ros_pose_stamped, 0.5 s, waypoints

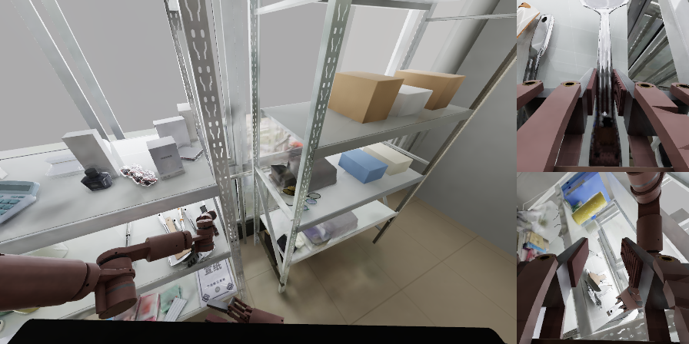R 201 125 227, 27 96 -3, 52 -12 84, 37. L 664 279 58, 68 25 -69, 49 -86 17, 17. Base. Camera 58 -1 811, 79 1 -61, 1 -100 0
right_pose: {position: {x: 0.2012, y: 0.1253, z: 0.2271}, orientation: {x: -0.291, y: -0.655, z: -0.690, w: 0.101}}
right_gripper: {position: 0.0365}
left_pose: {position: {x: 0.6637, y: 0.2788, z: 0.0585}, orientation: {x: -0.879, y: -0.266, z: -0.394, w: 0.023}}
left_gripper: {position: 0.0168}
base: {forward: 0.0000, left: 0.0000, turn_left: 0.000}

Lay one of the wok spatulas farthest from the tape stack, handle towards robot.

right_pose: {position: {x: 0.2013, y: 0.1253, z: 0.2272}, orientation: {x: -0.291, y: -0.655, z: -0.690, w: 0.101}}
right_gripper: {position: 0.0383}
left_pose: {position: {x: 0.6647, y: 0.2820, z: 0.0408}, orientation: {x: -0.879, y: -0.269, z: -0.393, w: 0.024}}
left_gripper: {position: 0.0000}
